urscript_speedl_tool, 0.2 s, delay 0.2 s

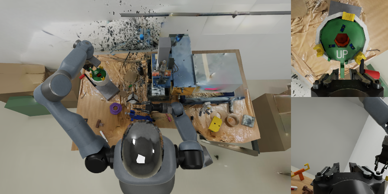R -92 1041 334, -99 -16 1, 8 -43 90, 25. L -413 1037 613, -23 96 15, -56 -1 -83, 27. Camera 1283, -1 93 36, 100 1 0

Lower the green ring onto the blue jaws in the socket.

speedl(in_tool([0.000, 0.000, 0.000, 0.00, 0.00, 0.00]), a=5) # right
rq_move(193) # right
speedl(in_tool([0.076, 0.000, -0.102, 0.00, 0.05, -0.06]), a=5) # left
rq_move(125) # left
